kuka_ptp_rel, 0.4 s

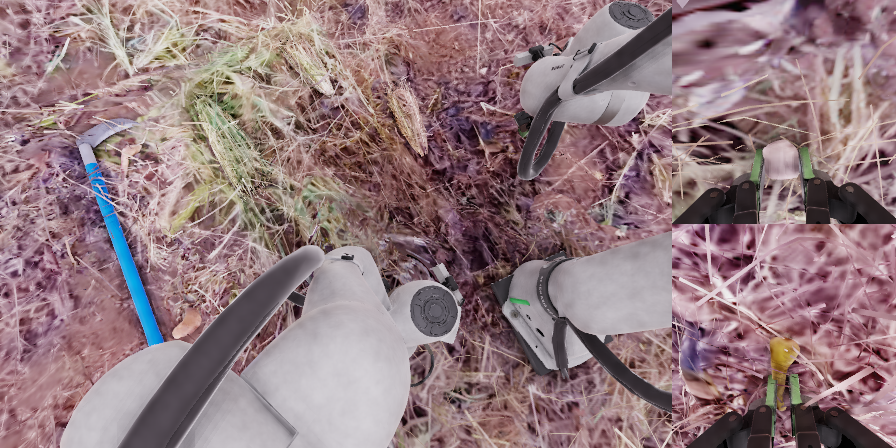R joints -13 5 -10 -158 8 158 -25, 333 -452 30, -7 7 -100, -5 -100 -6, 15. L joints -43 8 -24 -165 29 169 -9, 99 -1 6, 3 5 -100, -99 -11 -3, 33. Camera 143 103 933, 18 -8 -98, -41 -91 0

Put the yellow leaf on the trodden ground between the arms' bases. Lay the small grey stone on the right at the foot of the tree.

R: PTP_REL {A1 0.19, A2 -3.28, A3 -0.74, A4 -0.33, A5 -2.30, A6 -2.79, A7 1.74}
R: GRIP(13.5)
L: PTP_REL {A1 3.16, A2 -4.55, A3 -6.33, A4 -1.46, A5 -12.12, A6 -2.18, A7 8.76}
L: GRIP(0.0)
